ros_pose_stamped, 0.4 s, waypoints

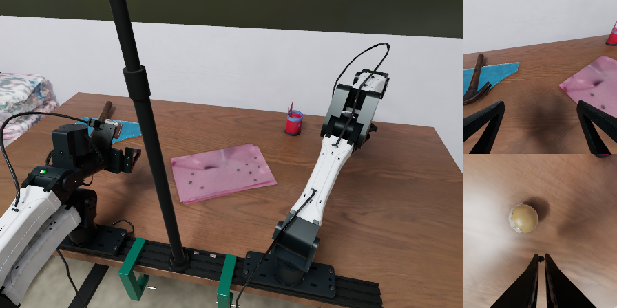R 475 -434 63, 5 -1 -100, 53 -85 4, 9. L 219 236 152, 93 -9 -34, -12 -99 -8, 91. Camera -356 -195 655, 76 16 -63, 20 -98 0
right_pose: {position: {x: 0.4750, y: -0.4341, z: 0.0629}, orientation: {x: 0.961, y: 0.275, z: 0.021, w: 0.014}}
right_gripper: {position: 0.0089}
left_pose: {position: {x: 0.2188, y: 0.2357, z: 0.1525}, orientation: {x: 0.817, y: -0.072, z: 0.572, w: 0.004}}
left_gripper: {position: 0.0910}

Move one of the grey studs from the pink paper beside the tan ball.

right_pose: {position: {x: 0.4649, y: -0.4259, z: 0.0127}, orientation: {x: 0.961, y: 0.275, z: 0.010, w: 0.008}}
right_gripper: {position: 0.0068}
left_pose: {position: {x: 0.2189, y: 0.2357, z: 0.1527}, orientation: {x: 0.817, y: -0.072, z: 0.573, w: 0.004}}
